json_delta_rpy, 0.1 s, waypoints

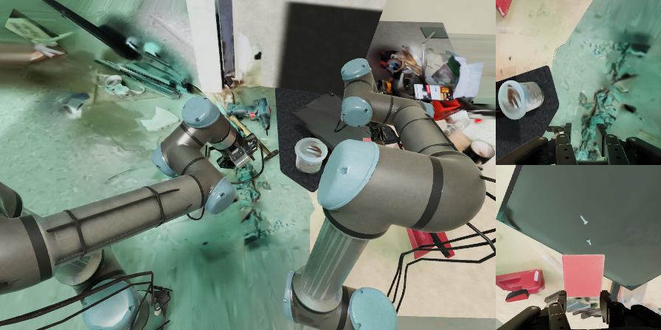R 536 -460 189, -15 -54 -83, 97 -22 -3, 46. L 427 0 210, 23 -36 -91, -48 77 -42, 34. Camera -117 1 966, 57 -1 -82, 2 -100 2

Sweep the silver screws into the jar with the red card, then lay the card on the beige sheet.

{"right": {"position": {"x": -3.6, "y": -7.8, "z": -2.4}, "rotation": {"roll": -0.4, "pitch": 0.1, "yaw": -3.0}, "grip": 0.06}, "left": {"position": {"x": -0.8, "y": 0.3, "z": -0.4}, "rotation": {"roll": 0.2, "pitch": 0.5, "yaw": 0.0}, "grip": 0.38}}
